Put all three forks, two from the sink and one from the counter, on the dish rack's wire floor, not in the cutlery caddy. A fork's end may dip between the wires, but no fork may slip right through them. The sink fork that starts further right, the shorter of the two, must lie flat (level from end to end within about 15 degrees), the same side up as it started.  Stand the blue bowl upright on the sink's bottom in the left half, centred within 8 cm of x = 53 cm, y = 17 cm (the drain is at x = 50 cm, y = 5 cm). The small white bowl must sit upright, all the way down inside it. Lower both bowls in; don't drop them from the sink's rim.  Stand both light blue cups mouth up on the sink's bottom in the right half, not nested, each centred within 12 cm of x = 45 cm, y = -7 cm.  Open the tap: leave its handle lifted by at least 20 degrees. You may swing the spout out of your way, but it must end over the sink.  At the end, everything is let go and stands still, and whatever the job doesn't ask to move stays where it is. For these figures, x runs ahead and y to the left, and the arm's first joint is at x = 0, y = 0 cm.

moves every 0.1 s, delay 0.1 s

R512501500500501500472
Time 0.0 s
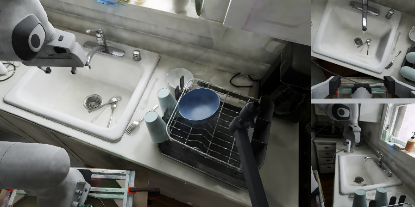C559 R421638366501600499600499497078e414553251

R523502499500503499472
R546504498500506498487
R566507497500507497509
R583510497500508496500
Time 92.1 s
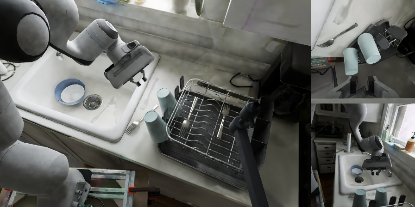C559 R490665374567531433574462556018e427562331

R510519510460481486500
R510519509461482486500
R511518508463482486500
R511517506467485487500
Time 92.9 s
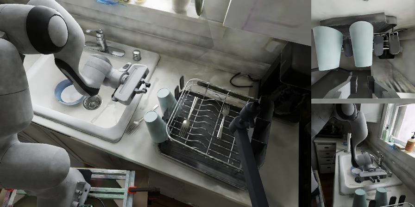C559 R496675374588476458542495591018e423581350

R520506494492499497500
R514504497495500498500
R509503499496500500500
R505503501497500500500
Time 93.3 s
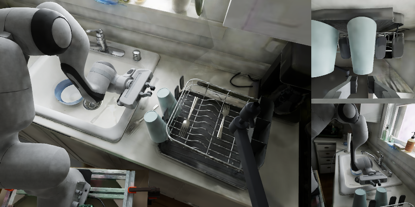C559 R501676372587472460541498591018e424584352

R504503502
R504503501
R504503501
R503504501
R503503501
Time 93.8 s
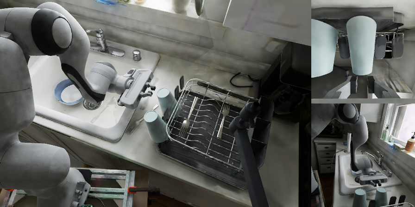C559 R501676373588471461540499592018e424584352

R502503501
R501501502
R500501503
R500500503
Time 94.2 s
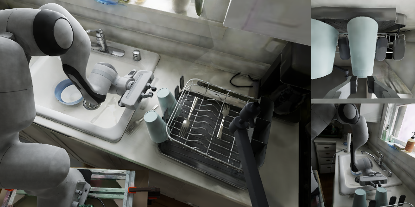C559 R502677372588471461540500591018e425584353

R500500503
hold
hold
hold
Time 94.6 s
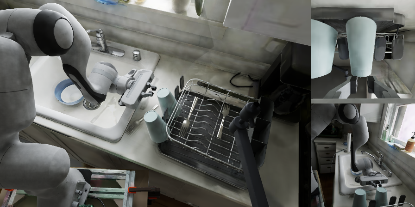C559 R502677373588471461540500591018e425585353

hold
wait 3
R499499499500500500540
R499499499500500500540
R499499499500500500540
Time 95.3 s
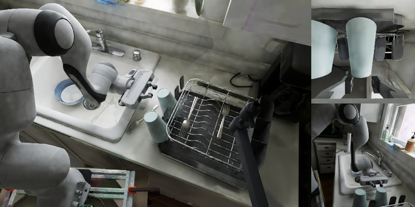C559 R502677373588471461541500591055e425585353

R499499499500500500523
R499499499500500500511
hold
hold
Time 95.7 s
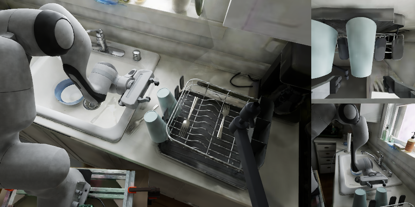C559 R502677373587471461541500591076e426585353

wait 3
R509504494
R519508489
R528510485
R534512484
R533511485
R530510488
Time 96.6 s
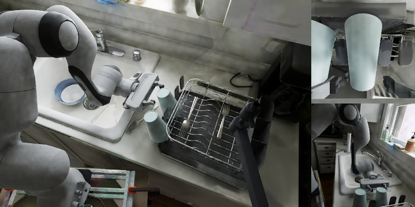C559 R509679368587471460542501591076e429586353

R519508494
R511506499
R505505502502497499500
R503504504502497499500
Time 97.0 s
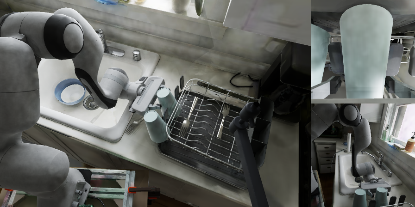C559 R513680366587471459543502590076e431587353

R503504504502497499500
R503503503
R503502502
R502501502
